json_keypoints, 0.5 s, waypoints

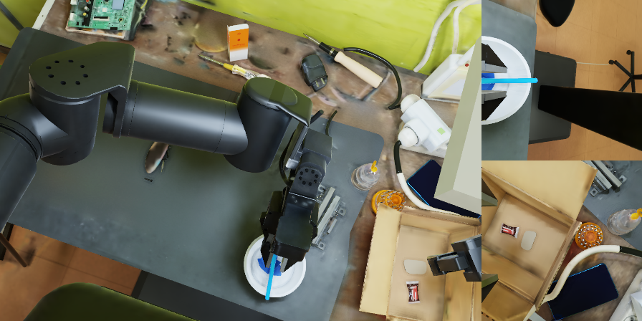R 312 -323 179, 0 1 -100, 61 -79 0, 69. L 215 -67 114, -65 -5 -76, -9 100 0, 19. Camera 157 -23 873, 25 10 -96, 36 -93 0
{"right": {"points": [311.9, -324.1, 299.3, 284.9, -287.8, 179.5, 339.3, -358.6, 179.1]}, "left": {"points": [293.0, -61.1, 205.3, 213.3, -47.9, 114.4, 216.7, -86.9, 114.2]}}

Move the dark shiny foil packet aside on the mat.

{"right": {"points": [312.1, -323.9, 299.4, 284.9, -287.2, 179.6, 339.8, -358.8, 179.2]}, "left": {"points": [295.3, -61.3, 250.0, 216.2, -48.5, 158.6, 219.6, -87.6, 158.6]}}
